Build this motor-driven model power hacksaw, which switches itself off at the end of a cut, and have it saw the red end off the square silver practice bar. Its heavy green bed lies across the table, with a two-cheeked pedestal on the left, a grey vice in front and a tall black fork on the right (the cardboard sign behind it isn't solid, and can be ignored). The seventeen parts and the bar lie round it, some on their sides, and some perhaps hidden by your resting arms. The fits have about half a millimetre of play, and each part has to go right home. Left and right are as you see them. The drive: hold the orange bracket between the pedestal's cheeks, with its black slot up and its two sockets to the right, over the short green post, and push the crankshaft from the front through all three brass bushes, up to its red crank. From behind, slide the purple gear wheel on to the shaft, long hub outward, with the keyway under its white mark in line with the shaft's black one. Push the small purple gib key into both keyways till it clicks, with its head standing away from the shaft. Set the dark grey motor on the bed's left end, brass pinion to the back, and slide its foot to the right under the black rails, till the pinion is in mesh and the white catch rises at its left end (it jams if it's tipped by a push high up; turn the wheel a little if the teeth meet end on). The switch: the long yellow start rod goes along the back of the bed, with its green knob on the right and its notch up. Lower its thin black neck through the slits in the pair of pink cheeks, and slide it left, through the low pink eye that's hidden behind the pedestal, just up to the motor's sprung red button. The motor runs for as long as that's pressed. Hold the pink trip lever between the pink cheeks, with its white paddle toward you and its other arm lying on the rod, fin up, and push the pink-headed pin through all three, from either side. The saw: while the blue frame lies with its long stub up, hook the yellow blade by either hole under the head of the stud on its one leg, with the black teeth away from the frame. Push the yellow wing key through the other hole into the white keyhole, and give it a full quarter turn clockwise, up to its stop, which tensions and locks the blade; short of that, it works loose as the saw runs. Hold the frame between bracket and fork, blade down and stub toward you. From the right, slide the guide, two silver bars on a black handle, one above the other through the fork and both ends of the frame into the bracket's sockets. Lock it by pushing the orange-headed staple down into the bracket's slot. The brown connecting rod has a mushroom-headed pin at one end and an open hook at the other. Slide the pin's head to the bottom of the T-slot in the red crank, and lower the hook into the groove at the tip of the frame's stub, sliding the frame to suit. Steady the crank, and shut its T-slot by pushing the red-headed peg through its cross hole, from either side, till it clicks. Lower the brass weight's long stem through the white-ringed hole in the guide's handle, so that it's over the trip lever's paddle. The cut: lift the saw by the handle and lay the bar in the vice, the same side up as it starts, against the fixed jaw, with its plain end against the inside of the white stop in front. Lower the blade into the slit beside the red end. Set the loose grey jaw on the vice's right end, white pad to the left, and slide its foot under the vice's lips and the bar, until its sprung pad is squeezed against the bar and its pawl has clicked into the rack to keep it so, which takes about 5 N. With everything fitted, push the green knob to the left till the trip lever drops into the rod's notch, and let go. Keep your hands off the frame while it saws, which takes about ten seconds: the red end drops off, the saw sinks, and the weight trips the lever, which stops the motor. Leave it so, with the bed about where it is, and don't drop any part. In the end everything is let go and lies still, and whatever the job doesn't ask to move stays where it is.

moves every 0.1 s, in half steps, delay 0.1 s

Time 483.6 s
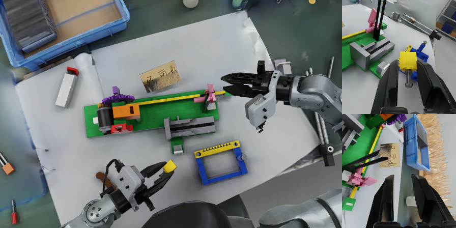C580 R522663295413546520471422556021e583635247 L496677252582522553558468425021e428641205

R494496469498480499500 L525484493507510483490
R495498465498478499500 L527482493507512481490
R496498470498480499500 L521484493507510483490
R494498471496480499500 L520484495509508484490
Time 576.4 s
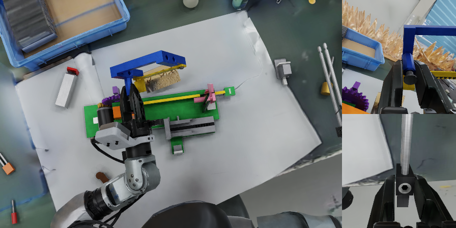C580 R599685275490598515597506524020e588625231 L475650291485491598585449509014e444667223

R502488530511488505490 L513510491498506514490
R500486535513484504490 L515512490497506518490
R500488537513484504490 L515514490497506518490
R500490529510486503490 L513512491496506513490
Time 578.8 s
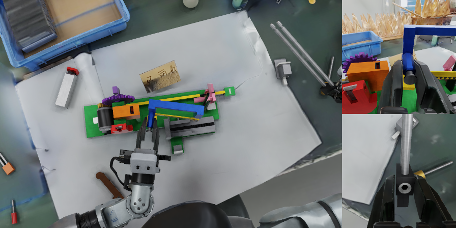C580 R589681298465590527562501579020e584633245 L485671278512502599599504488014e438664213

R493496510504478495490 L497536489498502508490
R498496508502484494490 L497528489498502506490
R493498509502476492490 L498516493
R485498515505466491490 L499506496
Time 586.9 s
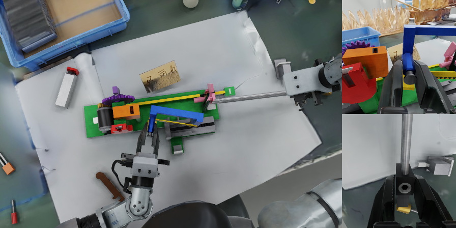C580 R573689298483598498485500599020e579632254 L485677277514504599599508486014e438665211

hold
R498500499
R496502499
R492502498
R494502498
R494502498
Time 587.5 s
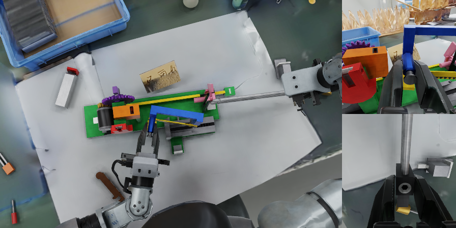C580 R572689298483598498485500599020e579632254 L485677277514504599599508486014e438665211

R495502496
R495502496
R493502496
R492502498
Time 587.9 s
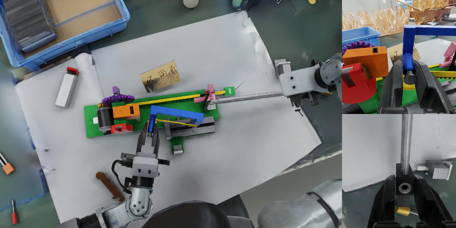C580 R571689298483598498485500599020e579632253 L485677277514504599599508486014e438665211

R492502498
R492502498
R490502497
R490500497
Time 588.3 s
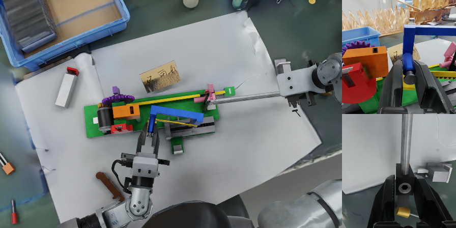C580 R570689297483599497485500599020e579631253 L485677277514504599599508486014e438665211

R490500497
R490500497
R490502497
R490500497
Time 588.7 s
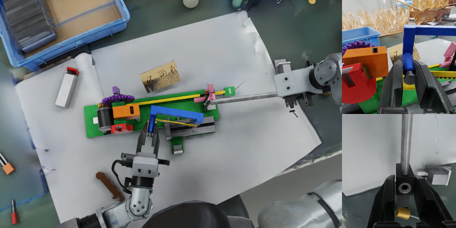C580 R568689297483599497485500599020e579631253 L485677277514504599599508486014e438665211

R490500497e498488501
R490500497e497488503
R491504493
R494508492
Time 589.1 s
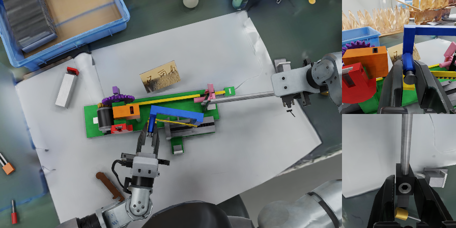C580 R567688297483599498485499599020e579629253 L485677277514504599599508486014e438665211

R495504496
hold
hold
hold
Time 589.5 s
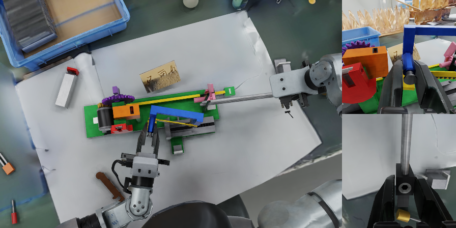C580 R566689297483599498485500599020e579629253 L485677277514504599599508486014e438665211

L499506504500490500490
L500510508502480501490
L498510508501482502490
L492508506503480505490
L491508508503480503490
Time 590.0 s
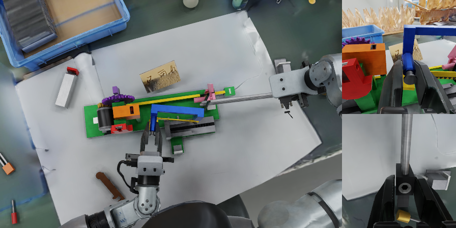C580 R566689297483598498485500599020e579629253 L485678277505504600600507495014e441669213

L497508510503480503490
L493508509505480506490
L494508507503482505490
L494506507503484503490
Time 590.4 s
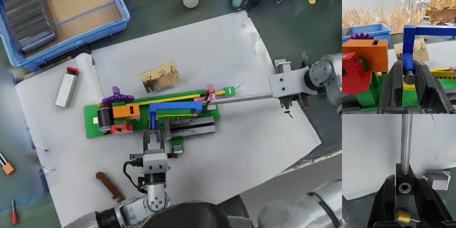C580 R566689297483598498485500599020e579629253 L485680279492503600599508507014e446673214

L494504507503486503490
L494502505503490503490
L498504501503494503490e512512487
L499504502e511512484
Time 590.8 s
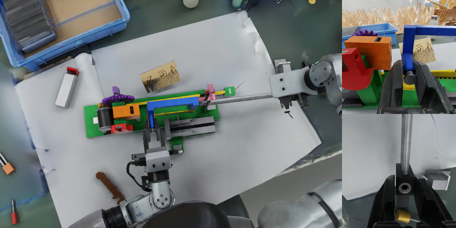C580 R566689297483598498485500599020e579629253 L484682279485502599599508515014e449675214

L499504502
L499500504
L499504502
L502504501
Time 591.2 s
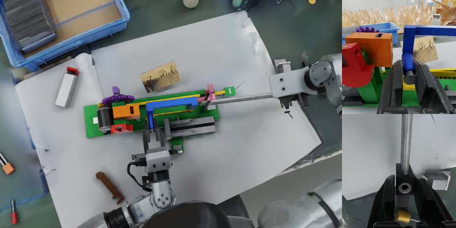C580 R566689297483598498485500599020e579629253 L484683280485501599598509515014e450676213

L502506501
L502506501
L502504501
hold
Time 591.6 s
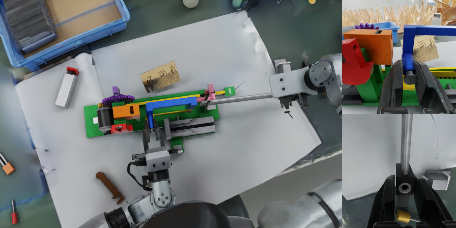C580 R566689297483598498485500599020e579629253 L484684280484501599598509515014e450676212

L504498499
L502498499
L502498499
L504498499
L504498499
L502498499
hold
L504498499
L504498499
L502498499
hold
L504498499
L504498499
L502498499
hold
L504498499
L504498499
L504498499
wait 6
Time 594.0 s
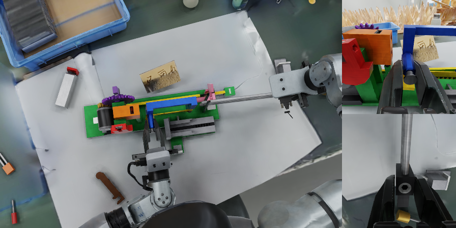C580 R566689297483598498485500599020e579629253 L484684280485500599598509515014e450676212

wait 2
R498498499
R494498500 L502500499498502499490
R492498500 L504500499
R492500500 L504502499
R494500498
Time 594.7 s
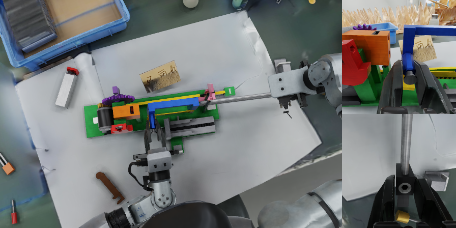C580 R565689297483598498485500599020e579629253 L485684280486501599599509514014e450676212

hold
hold
hold
hold
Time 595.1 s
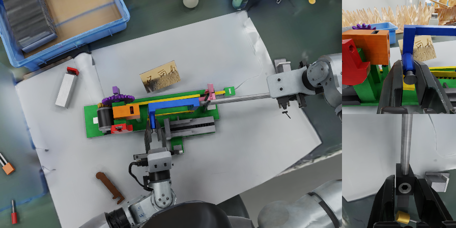C580 R564689296483598498485500599020e579629253 L485684280486501599599509514014e450676212

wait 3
R498502499
R496504499
R494502498
R494502498
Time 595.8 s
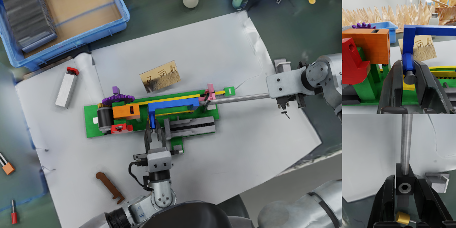C580 R564689296483598498485500599020e579629253 L485684280486501599599509514014e450676212

R492502498
R492500498
R492500500
R492500500
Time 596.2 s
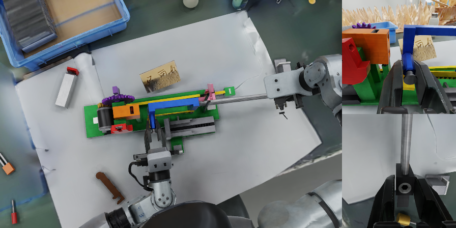C580 R563689296483598498486500599020e579629253 L485684280486501599599509514014e450676212

R492500500
R490500499
R492500500
R492500500
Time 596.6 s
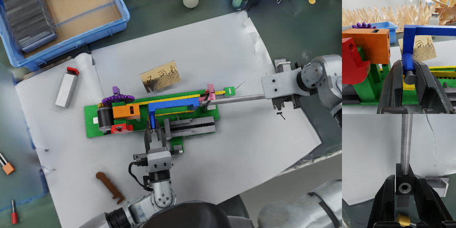C580 R562689296483598498486500599020e579629253 L485684280486501599599509514014e451676212

R490500499
R490500499
R490500499
R490498499
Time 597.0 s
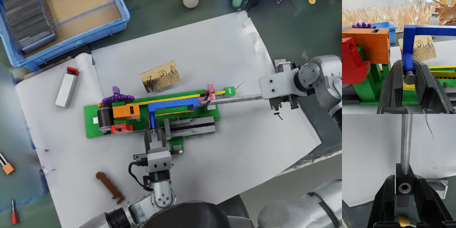C580 R560689296483598498486500599020e579629253 L485684280486501599599509514014e451676212

R490498499
R490498499
R489500501
R489498501
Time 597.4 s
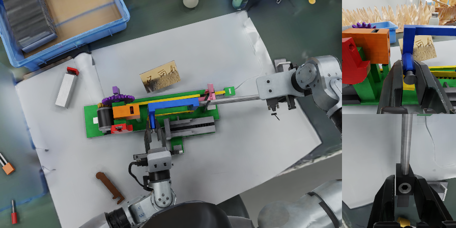C580 R559689295483598498486500599020e579628253 L485684280486501599599509514014e451676212

R491500502
R490500499
R490500499
R489498501
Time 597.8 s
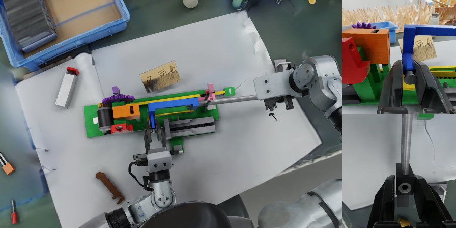C580 R557689295483598498486500599020e579628253 L485684280486501599599509514014e451676212

R487498501
R489500501
R489500501
R487500501
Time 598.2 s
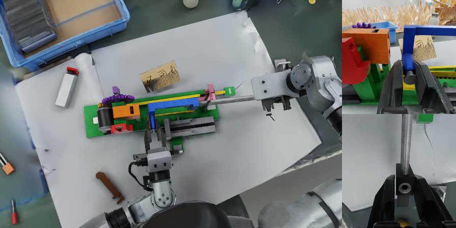C580 R556688295483599498486500599020e578628254 L485684280486501599599509514014e451676212

R487498501
R487498501
R487500501
R487500501
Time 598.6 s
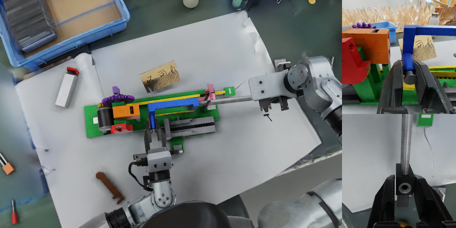C580 R554688295483599498486500599020e578628254 L485684280486501599599509514014e451676212

R487500501
R487500501
R487500501
R487500501
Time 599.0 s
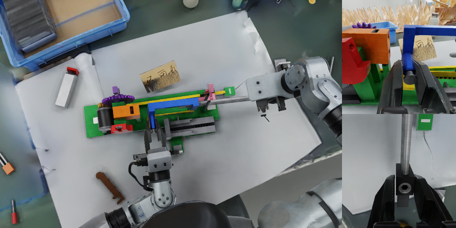C580 R553688294483599498486500599020e578628254 L485684280486501599599509514014e451676212

R487500501
R487500501
R487498501
R487498501
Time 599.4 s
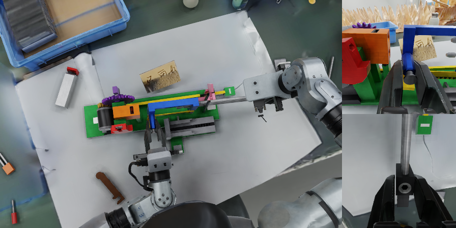C580 R551688294483599498486500599020e578629255 L485684280486501599599509514014e451676212

R489500501
R487500501
R487500502
R487498502
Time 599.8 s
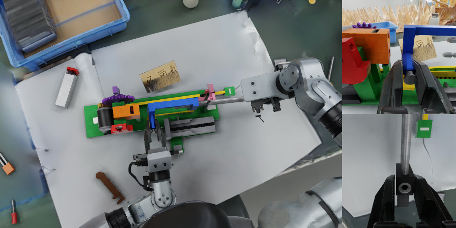C580 R550688294483598498486500599020e577629255 L485684280486501599599509514014e451676212

R487498501
R489498501
R487498501
R487500501
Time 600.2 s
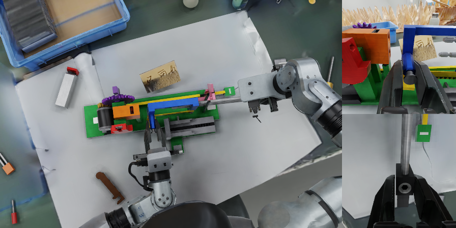C580 R549688294483598497486500599020e577629255 L485684280486501599599509514014e451676212

R487500501
R487500502
R487498502
R487498501
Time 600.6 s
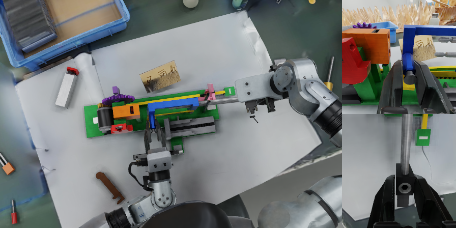C580 R547688293483598497486500599020e577629256 L485684280486501599599509514014e451676212

R487498501
R487498501
R485498502
R487500502
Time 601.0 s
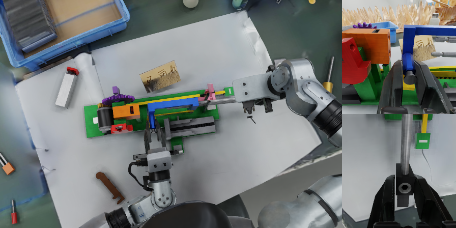C580 R546687293483598497487500599020e576629256 L485684280485501599599509514014e451676212

R487500502
R487498501
R487498501
R487498501
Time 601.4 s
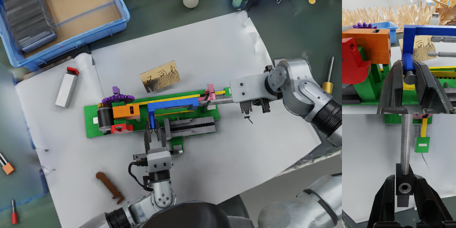C580 R544687293483598497487501599020e576630257 L485684280485501599599509514014e451676212

R485498502
R485498502
R485498502
R485500500
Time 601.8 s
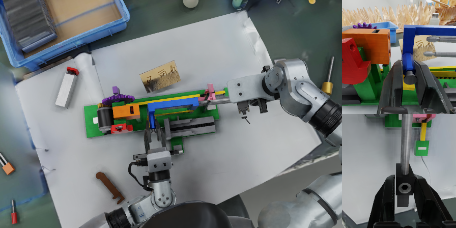C580 R543687293483598497487501599020e575630257 L485684280486501599599509514014e451676212

R485500500
R487498502
R489500501
R493500502
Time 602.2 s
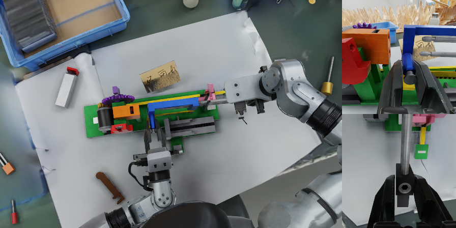C580 R541687293483598497487500599020e575630258 L485684280486501599599509514014e451676212

R495500503
R495500503
R495500503
R495500503
R495500503
hold
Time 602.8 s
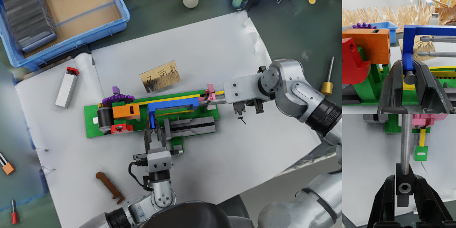C580 R541687293482598497486500599020e575630258 L485684280486501599599509514014e451676212

hold
R498498501
R495498503
R493498502
R494500500
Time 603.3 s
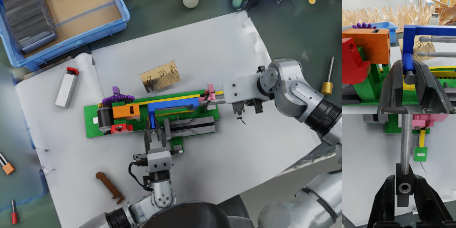C580 R540687293483598497486500599020e575630258 L485684280486501599599509514014e451676212

R494500500
R494500500
R492498500
R492498500
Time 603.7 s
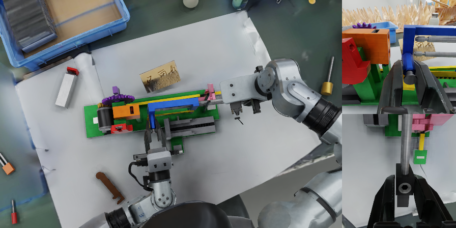C580 R539687293483598497486500599020e574631259 L485684280486501599599509514014e451676212

R490498499
R492500500
R494500500
R494500500
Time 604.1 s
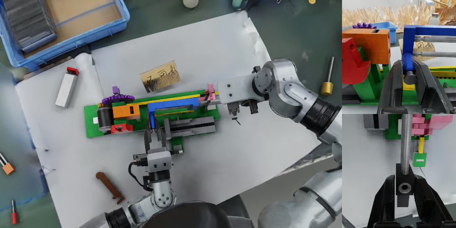C580 R538687292483598497486500599020e574631260 L485684280486501599599509514014e451676212

R492500500
R492498500
R490500499
R490500499
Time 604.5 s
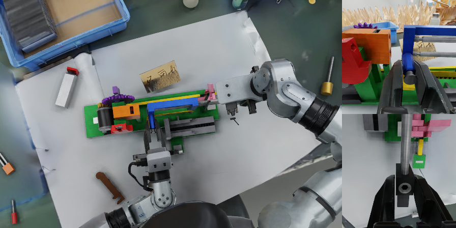C580 R537687292483599498486500599020e573631260 L484684280485501599599509515014e450676212

R488500499
R488500497
R486500498 L504500501
R482498497 L504500501
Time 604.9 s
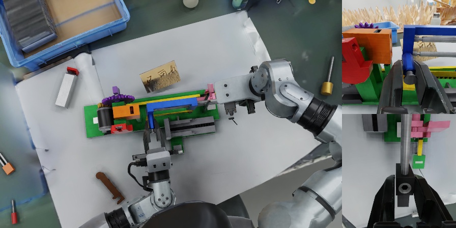C580 R536687292484599498487500599020e573631260 L484684280485501599598509515014e450676212

R482498497 L504500501
R482498497 L506498502
R478498496 L506498500
R476498495499494504490 L506498500
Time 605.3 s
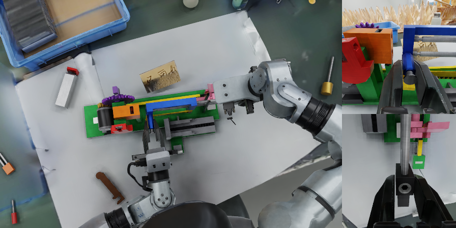C580 R536687292485599498488500599020e572631261 L484684279484501599598510516014e450676212

R474498495499494504490 L508498500
R476498495499494504490 L510498501
R478498496501494504490 L510498503
R500500500500500500490 L512496503
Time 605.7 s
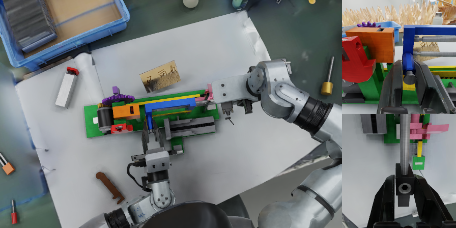C580 R535687292486599498488500599020e572632261 L483684279483501599598510516014e450676212

L512496503
L512496503
R496500499 L510496503
R496500499 L508496502
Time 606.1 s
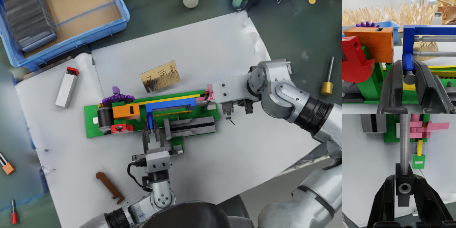C580 R536687292486599498488500599020e572631261 L484685279484502599598510516014e450676212

R496500501499494502490 L508496502
R497502503501490504490 L508496502
R497502503501490504490 L508496502
L502496501
hold
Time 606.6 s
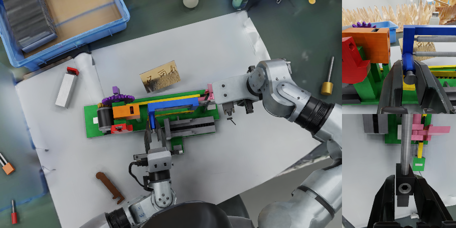C580 R535687292484599497484501599020e572632261 L485684280486502599599509514014e451676212

hold
hold
hold
R500498500
